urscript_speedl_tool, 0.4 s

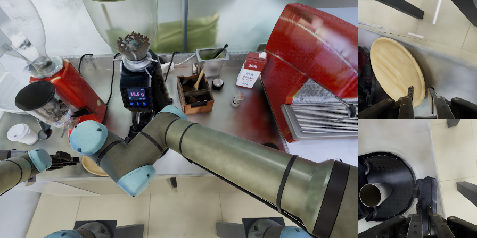R -191 635 199, 2 99 15, -16 15 -97, 9. L -471 735 217, 61 77 22, -72 64 -27, 24. Camera 784, -1 86 51, 100 1 0

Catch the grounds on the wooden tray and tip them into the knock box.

speedl(in_tool([-0.272, -0.047, 0.018, 0.03, 0.00, 0.02]), a=5) # right
rq_move(255) # right
speedl(in_tool([0.056, 0.012, -0.180, 0.00, 0.00, 0.00]), a=5) # left
rq_move(185) # left
